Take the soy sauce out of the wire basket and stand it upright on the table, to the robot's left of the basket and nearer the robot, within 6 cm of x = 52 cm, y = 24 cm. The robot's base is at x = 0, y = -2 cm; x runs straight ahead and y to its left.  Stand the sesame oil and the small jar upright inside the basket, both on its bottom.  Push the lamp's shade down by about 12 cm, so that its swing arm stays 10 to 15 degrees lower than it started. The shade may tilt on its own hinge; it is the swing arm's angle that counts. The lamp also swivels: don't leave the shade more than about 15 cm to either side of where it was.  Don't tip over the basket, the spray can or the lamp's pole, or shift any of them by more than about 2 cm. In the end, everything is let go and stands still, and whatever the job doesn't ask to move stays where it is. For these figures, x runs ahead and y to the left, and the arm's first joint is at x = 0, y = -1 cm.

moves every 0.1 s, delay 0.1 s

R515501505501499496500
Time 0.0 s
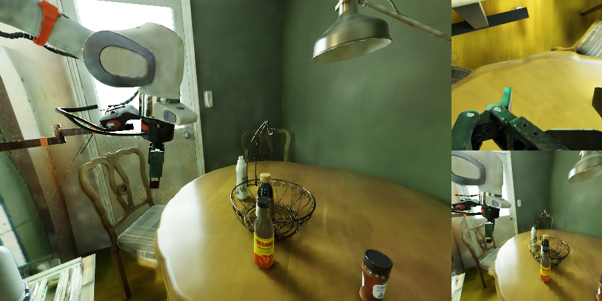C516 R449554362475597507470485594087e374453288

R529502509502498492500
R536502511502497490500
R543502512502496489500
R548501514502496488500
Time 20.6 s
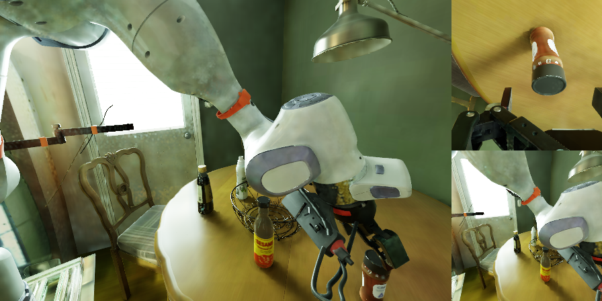C516 R571584325546588506487500599087e445466316

R500499501
R498496501
R497496500
R496497500
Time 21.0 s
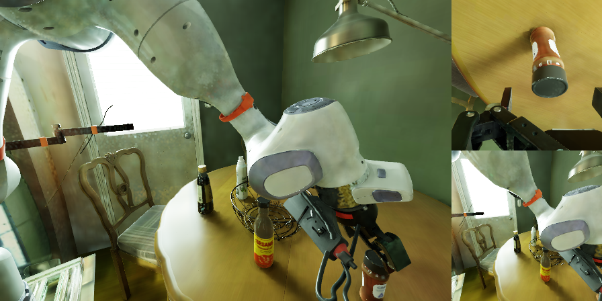C516 R571584326547588506486500599087e446467317

R496497500
R496497500
R496497500
R496498500
R496499500
R495500500
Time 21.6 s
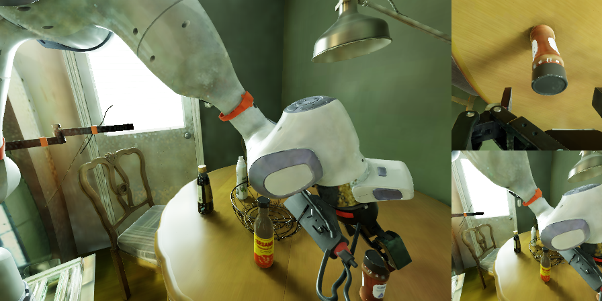C516 R572583326547588507486500599087e446467316

R495501500
R496501500
R497501500
hold
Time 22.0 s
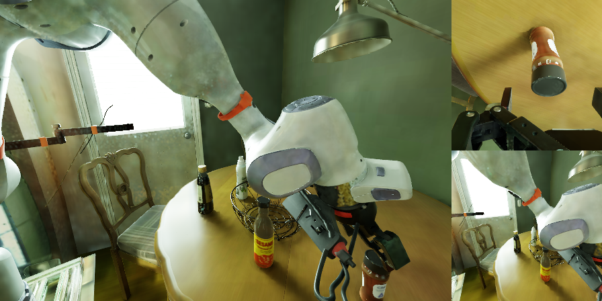C516 R571583326547588507486500599087e446466316

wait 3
R508509504
R516518507
R522528508
R529537507
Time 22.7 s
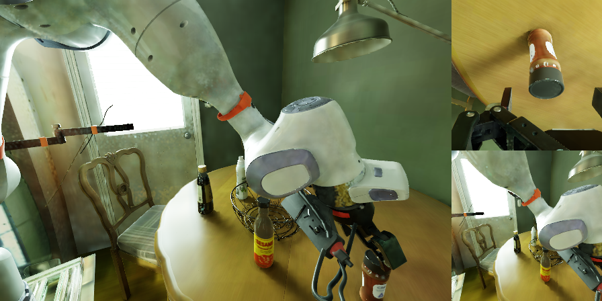C516 R570585327546589507485500599087e447468317

R530537504
R529533502
R525523501
R522513500
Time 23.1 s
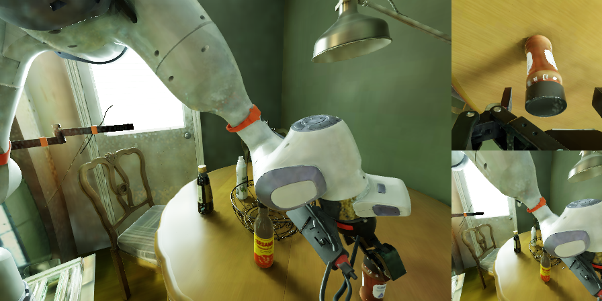C516 R574594328544590507486499599087e452472318

R519507500
R517505500
R515505500
R514506500
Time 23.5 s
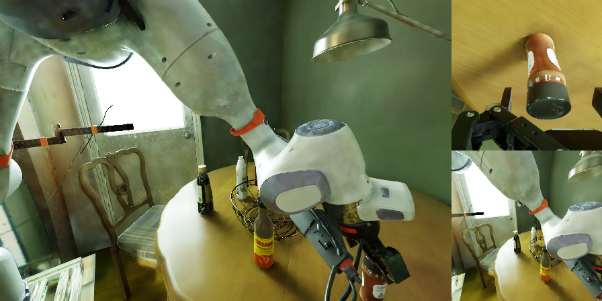C516 R575594328545589507486499599087e454474318

R512506500500500498460
R509506500500500499460
R506503500500500499460
R503500500500500499460
